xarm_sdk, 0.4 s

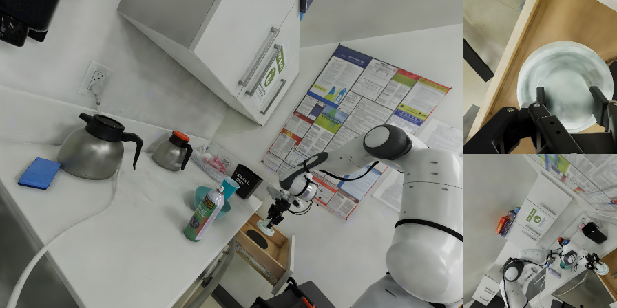R 487 -282 25, -1 2 -100, 80 -60 -2, 47. Camera 73 659 381, 70 -70 -15, -54 -65 53
arm.set_servo_cartesian([487.2, -281.6, 25.2, -179.1, -0.6, 53.3])
arm.set_gripper_position(451)

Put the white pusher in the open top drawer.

arm.set_servo_cartesian([457.2, -311.8, -17.5, -180.5, -1.2, 52.2])
arm.set_gripper_position(62)
